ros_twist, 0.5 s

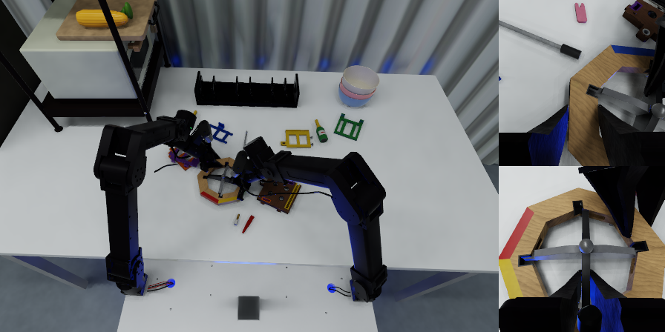R 325 64 28, 17 64 -75, 97 -23 3, 8. L 399 117 28, 4 -66 -75, -95 -26 17, 31. Camera -171 4 853, 56 1 -83, 2 -100 1

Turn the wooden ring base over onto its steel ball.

right_twist: {linear: {x: 0.001, y: 0.002, z: 0.002}, angular: {x: -0.01, y: -0.03, z: 0.00}}
right_gripper: {position: 0.000}
left_twist: {linear: {x: 0.000, y: 0.000, z: 0.000}, angular: {x: 0.00, y: 0.00, z: 0.00}}
left_gripper: {position: 0.000}
